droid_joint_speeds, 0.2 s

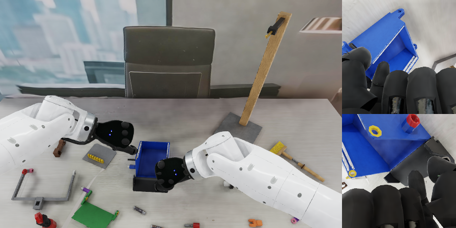R joints -55 -57 27 -85 -120 -42 -30, 401 -11 57, 17 -1 -99, -8 -100 0, 13, tips -12 -137 188, -5 -154 187, -19 -117 104, -8 -115 99, 5 -116 88. L joints 41 -49 -25 -67 118 -42 52, 489 125 105, 8 -4 -100, 17 -98 5, 16, tips -13 144 196, -10 161 189, -13 122 113, 1 121 103, 13 122 90. Camera 90 -16 695, 69 -1 -73, -2 -100 0

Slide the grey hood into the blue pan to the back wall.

[0.00, 0.00, 0.00, 0.00, 0.00, 0.00, 0.00, 0.84, 0.000, 0.000, 0.000, 0.000, 0.000, 0.000, 0.000, 0.000, 0.000, 0.000, 0.000, 0.000, 0.000, 0.000, 0.000, 0.36, 0.21, -0.43, -0.19, -0.63, -0.19, -0.61, 0.80, 0.000, 0.000, 0.000, 0.000, 0.000, 0.000, 0.000, 0.000, 0.000, 0.000, 0.000, 0.000, 0.000, 0.000, 0.000]
